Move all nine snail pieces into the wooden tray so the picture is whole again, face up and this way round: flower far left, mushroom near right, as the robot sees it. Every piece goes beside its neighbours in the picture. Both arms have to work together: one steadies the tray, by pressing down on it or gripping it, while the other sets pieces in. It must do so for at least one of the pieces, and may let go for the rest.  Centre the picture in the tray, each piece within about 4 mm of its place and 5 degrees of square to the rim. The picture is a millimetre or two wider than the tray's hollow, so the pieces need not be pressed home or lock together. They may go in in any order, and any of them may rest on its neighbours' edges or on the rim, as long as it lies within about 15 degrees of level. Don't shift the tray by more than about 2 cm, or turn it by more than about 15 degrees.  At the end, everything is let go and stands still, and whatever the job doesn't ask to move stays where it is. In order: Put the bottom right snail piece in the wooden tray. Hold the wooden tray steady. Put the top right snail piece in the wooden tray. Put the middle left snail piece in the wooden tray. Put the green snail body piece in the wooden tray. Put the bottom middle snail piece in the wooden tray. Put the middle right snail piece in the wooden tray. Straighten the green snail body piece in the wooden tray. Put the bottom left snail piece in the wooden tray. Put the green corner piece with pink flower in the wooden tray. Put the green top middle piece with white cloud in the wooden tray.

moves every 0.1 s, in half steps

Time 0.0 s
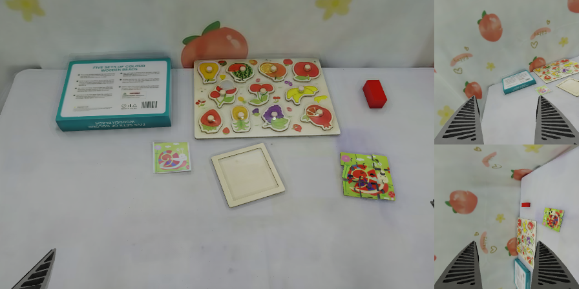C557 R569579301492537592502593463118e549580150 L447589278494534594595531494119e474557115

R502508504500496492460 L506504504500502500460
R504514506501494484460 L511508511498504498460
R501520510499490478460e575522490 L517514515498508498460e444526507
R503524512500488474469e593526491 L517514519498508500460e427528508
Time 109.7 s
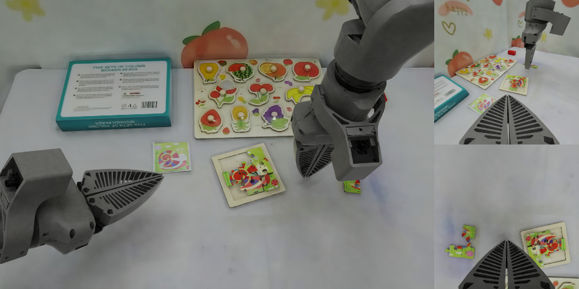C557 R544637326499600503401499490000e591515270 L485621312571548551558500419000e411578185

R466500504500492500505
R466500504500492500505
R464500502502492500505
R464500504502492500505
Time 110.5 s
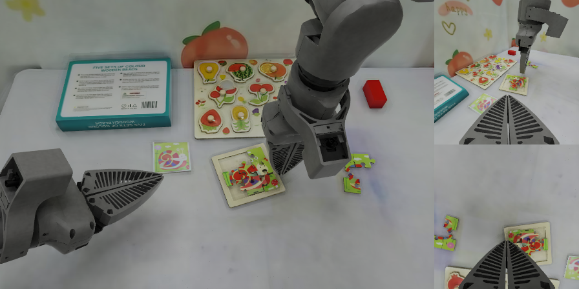C557 R533637327498600503402499480000e582518271 L485621312571548551558500419000e411578185

R464502504502492500505
R466502504502492500505
R468500502500492500505
R470500502500494502505
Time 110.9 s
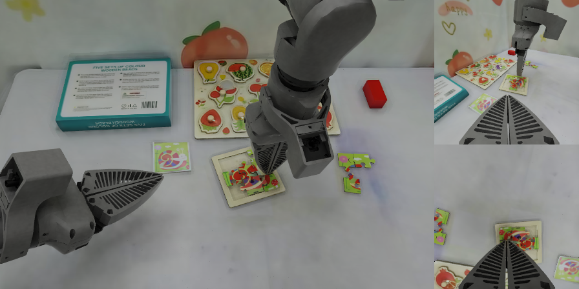C557 R527637328498600504403499475000e577520272 L485621312571548551558500419000e411578185

R472500502502494502505
R482500501502496500505
R480500501500496500505
R478502503500496500505
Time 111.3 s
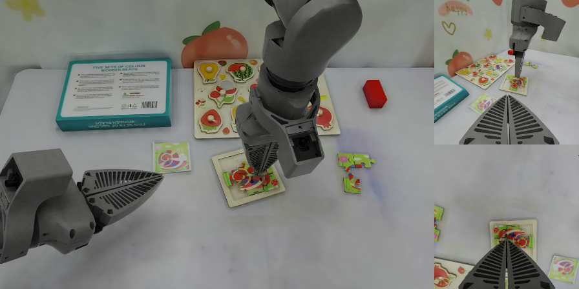C557 R524638328498600504404499473000e575521272 L485621312571548551558500419000e411578185

R478504501500496500505
R480504501502496502505
R482502501502496502505
R484500501500496500505
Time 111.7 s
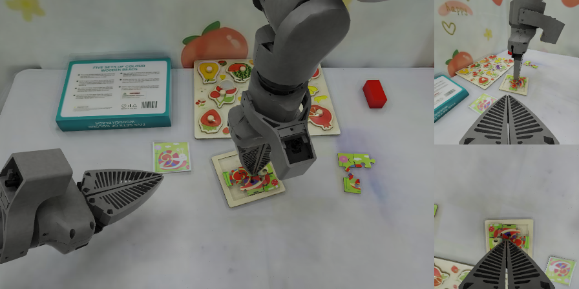C557 R521639328498600505405499470000e572522272 L485621312571548551558500419000e411578185

R484500503500498500505
R484502501500498500505
R486502501500498502505
R488504499500498502505
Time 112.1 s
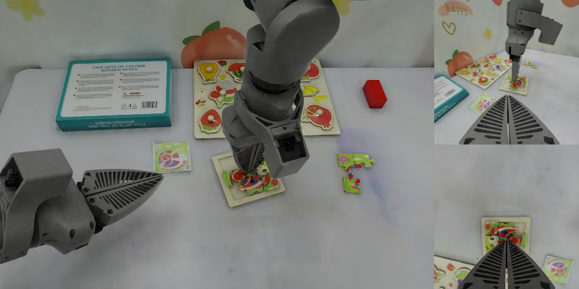C557 R519639329498600505405499469000e569524271 L485621312571548551558500419000e411578185

R494506500500498500505
R494508500500500500505
R496506500500500500505
R496506500500500500505
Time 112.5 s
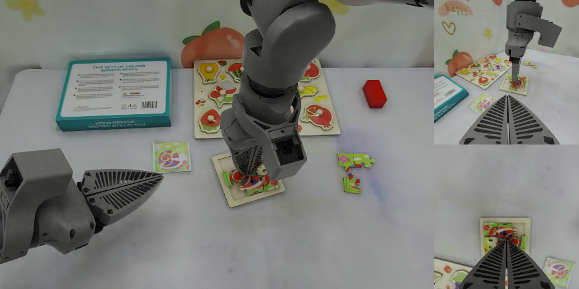C557 R519641328498600505405499469000e568526271 L485621312571548551558500419000e411578185

R496506502502500500505
R496506500500500500505
R498504502500500500505
R500506500500500500505e502500500
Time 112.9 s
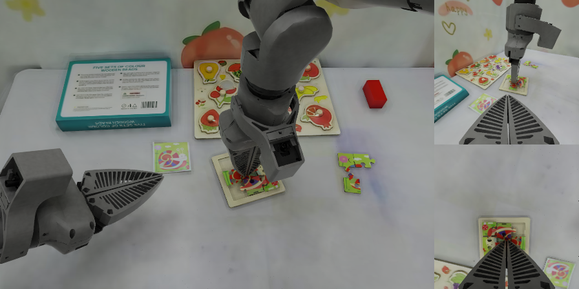C557 R518642329498600505405499469000e568526271 L485621312571548551558500419000e411578185

R498506498500500500505
R498504500502500500505
R500504500502500500505
R500504498500500500505
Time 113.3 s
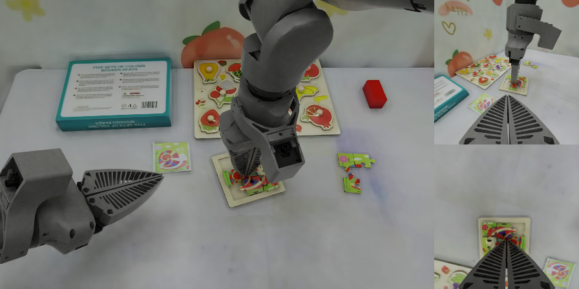C557 R518642329498600505405499468000e569525271 L485621312571548551558500419000e411578185

R500504498500500500505
R498504498500500500505
R500504498500500500505
R500504498500500500505
R500504498500500500505
R500504498500500500505
R498504498500500500505
R498504498500500500505
R500504498500500500505
R500504498500500500505
R498506498500500500505
R498506498500500500505
R498508498500500500505
R498508496500500500505
R498508496500500500505
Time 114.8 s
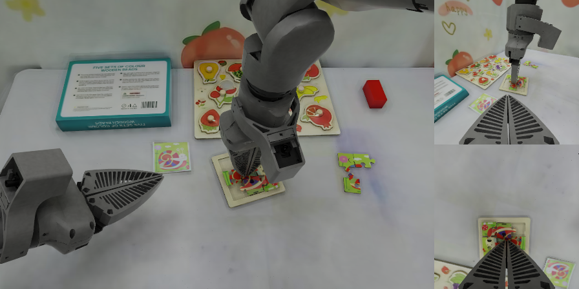C557 R518642329497600505405499469000e569525271 L485621312571548551558500419000e411578185

R498508496500500500505
R498508496498500500505
R498508496498500500505
R498508496500500500505
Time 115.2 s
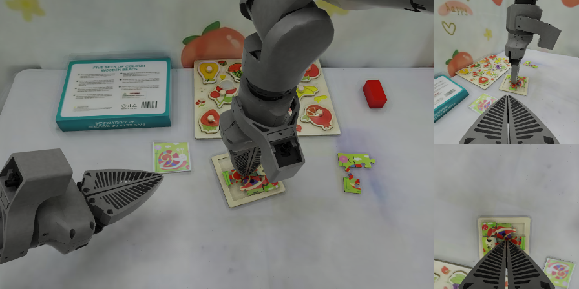C557 R518642329497600505405499469000e568526271 L485621312571548551558500419000e411578185

R498508496500500500505
R498508496500500500505
R498508496500500500505
R498508496500500500505
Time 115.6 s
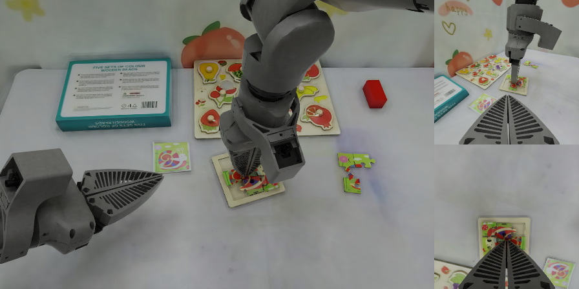C557 R518642329497600506405499469000e569525271 L485621312571548551558500419000e411578185

R498508496500500500505
R498508496500500500505
R498508496498500500505
R498508496498500500505
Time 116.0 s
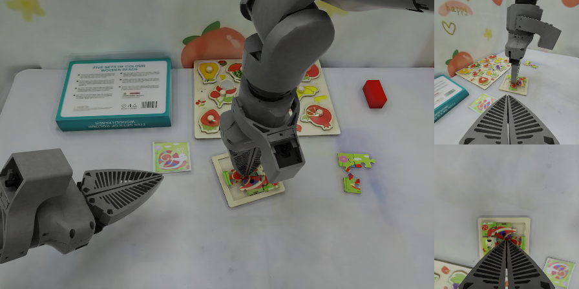C557 R518642329497600505405499469000e569525271 L485621312571548551558500419000e411578185

R498508496500500500505
R498508496500500500505
R498508496500500500505
R498508496500500500505
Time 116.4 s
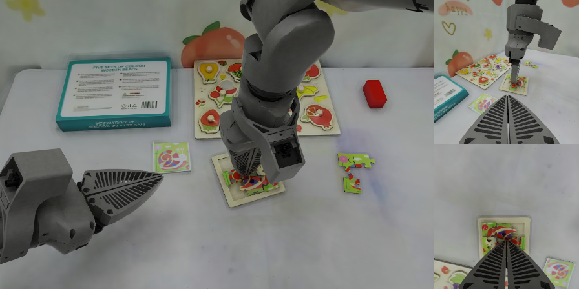C557 R518642329497600506405499469000e569525271 L485621312571548551558500419000e411578185

R498508496500500500505
R498508496498500500505
R498508496498500500505
R498508496500500500505
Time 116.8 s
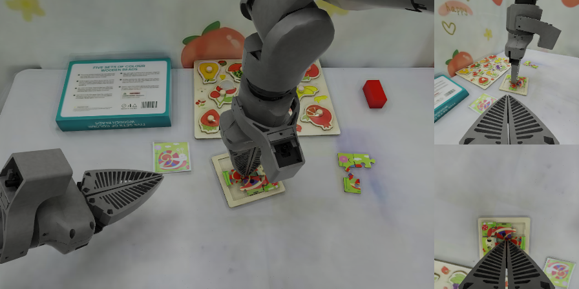C557 R518642329497600505405499469000e569526271 L485621312571548551558500419000e411578185

R498508496500500500505
R498508496500500500505
R498508496500500500505
R498508496500500500505
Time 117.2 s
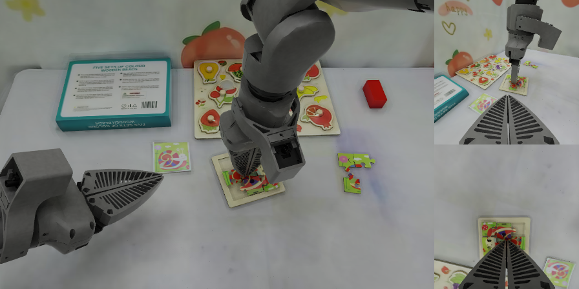C557 R518642329497600506405499469000e569525271 L485621312571548551558500419000e411578185

R498508496498500500505
R498508496498500500505
R498508496500500500505
R498508496500500500505
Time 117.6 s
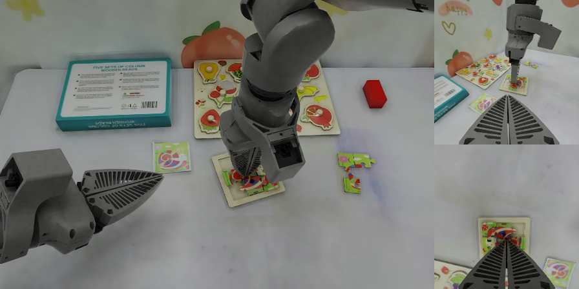C557 R518642329497600505405499469000e569525271 L485621312571548551558500419000e411578185

R498508496500500498505
R498508496500500498505
R498508496500500500505
R498508496498500500505
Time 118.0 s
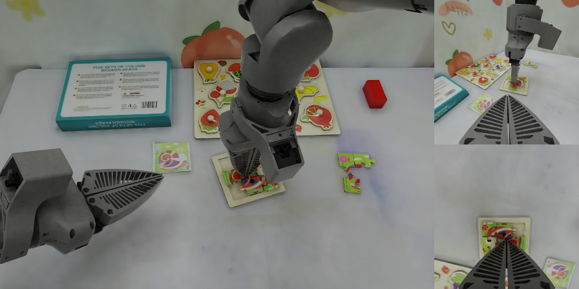C557 R518642329498600506405500468000e569525271 L485621312571548551558500419000e411578185

R498508496498500500505
R498508496500500500505
R498508496500500500505
R498508496500500500505
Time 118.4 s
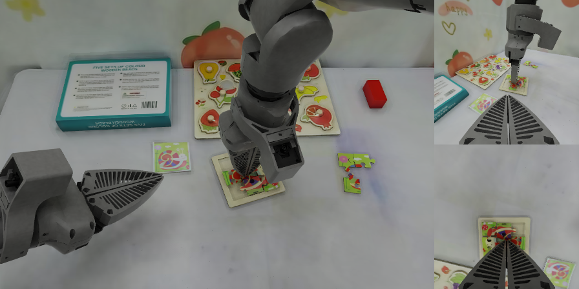C557 R518642329498600505405499469000e568525271 L485621312571548551558500419000e411578185

R498508496500500500505
R498508496500500500505
R498508496498500500505
R498508496498500500505
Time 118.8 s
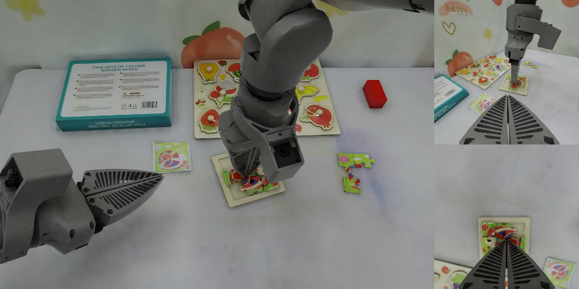C557 R518642329498600505405499469000e568526271 L485621312571548551558500419000e411578185

R498508496500500500505
R498508496500500500505
R498508496500500500505
R498508496500500500505
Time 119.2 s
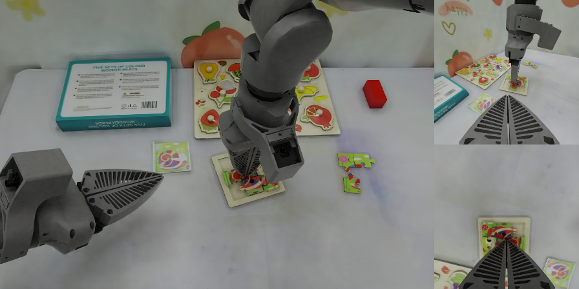C557 R518642329498600506405499469000e568526271 L485621312571548551558500419000e411578185

R498508496500500500505
R498508496498500500505
R498508496498500500505
R498508496500500500505
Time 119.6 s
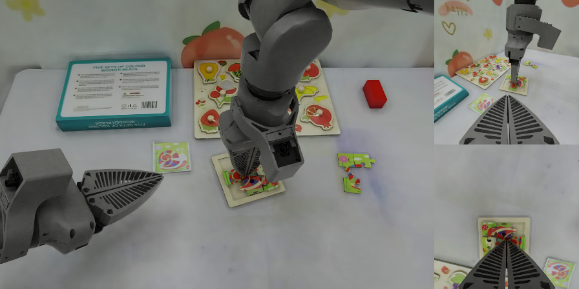C557 R518642329498600505405499469000e568526271 L485621312571548551558500419000e411578185

R498508496500500500505
R498508496500500500505
R498508496500500500505
R498508496500500500505
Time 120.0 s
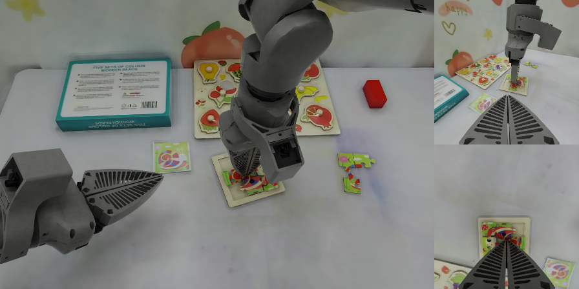C557 R518642329498600506405499469000e569525271 L485621312571548551558500419000e411578185

R498508496500500500505
R498508496498500500505
R498508496498500500505
R498508496500500500505
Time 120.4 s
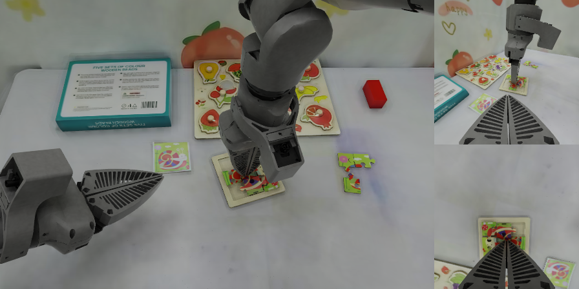C557 R518642329498600505405499469000e568526271 L485621312571548551558500419000e411578185

R498508496500500500505
R498508496500500500505
R498508496500500500505
R498508496500500500505
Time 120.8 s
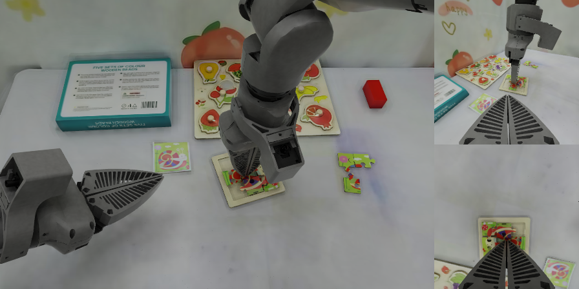C557 R518642329497600506405499469000e569525271 L485621312571548551558500419000e411578185

R498508496498500500505
R498508496498500500505
R498508496500500500505
R498508496500500500505
